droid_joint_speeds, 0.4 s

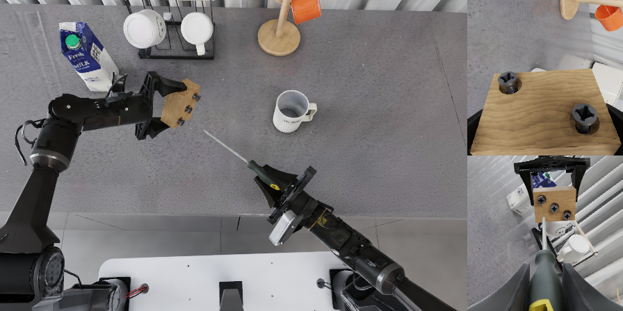R joints 34 65 -14 -18 -44 -37, 234 -80 156, 69 72 -4, 47 -41 78, 27. L joints -3 96 -77 -61 59 -18, 397 117 182, 38 -76 -52, 45 -35 83, 88. Camera 66 1 789, 33 -2 -94, -3 -100 1

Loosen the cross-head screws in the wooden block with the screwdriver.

[-0.13, 0.76, -0.44, -0.31, -0.18, 0.96, 1.00, 0.31, -0.16, 0.19, 0.07, -0.06, -0.06, 0.53]
